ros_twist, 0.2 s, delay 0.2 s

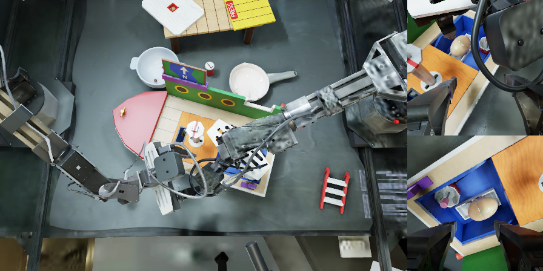R -120 -81 90, 20 -18 -96, 71 70 2, 51. L -178 31 115, 26 -81 -53, -95 -31 0, 62. Camera -313 20 825, 30 -1 -95, 0 -100 1

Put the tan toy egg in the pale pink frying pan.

right_twist: {linear: {x: 0.001, y: 0.000, z: -0.004}, angular: {x: -0.44, y: 0.38, z: 1.96}}
right_gripper: {position: 0.051}
left_twist: {linear: {x: 0.000, y: 0.000, z: 0.000}, angular: {x: 0.00, y: 0.00, z: 0.00}}
left_gripper: {position: 0.063}
